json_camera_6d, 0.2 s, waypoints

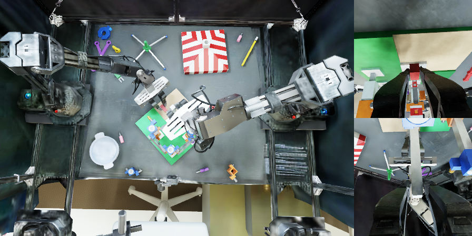R -11 -29 678, -32 -21 92, -75 65 -11, 16. L -63 -48 902, 33 52 79, 75 -65 12, 13. Camera 935, 0 -18 -98
{"right": {"position": [-0.011, -0.029, 0.678], "rotation": [0.579, 0.731, 0.363, -0.750, 0.651, -0.115], "gripper": 0.016}, "left": {"position": [-0.063, -0.048, 0.902], "rotation": [-0.575, -0.551, 0.605, 0.749, -0.651, 0.120], "gripper": 0.013}}

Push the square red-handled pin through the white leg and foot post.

{"right": {"position": [-0.012, -0.028, 0.685], "rotation": [0.578, 0.730, 0.364, -0.750, 0.651, -0.116], "gripper": 0.000}, "left": {"position": [-0.063, -0.048, 0.902], "rotation": [-0.576, -0.550, 0.605, 0.749, -0.652, 0.120], "gripper": 0.000}}
